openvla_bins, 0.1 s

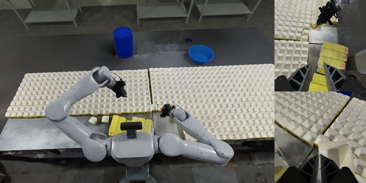R 214 154 1233, -34 -8 94, 82 -52 25, 1. L -85 30 1041, 55 51 66, 7 76 -64, 21. Camera 1304, -2 -55 -84

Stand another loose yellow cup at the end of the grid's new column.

148 150 130 124 145 145 0 128 128 128 128 128 128 67
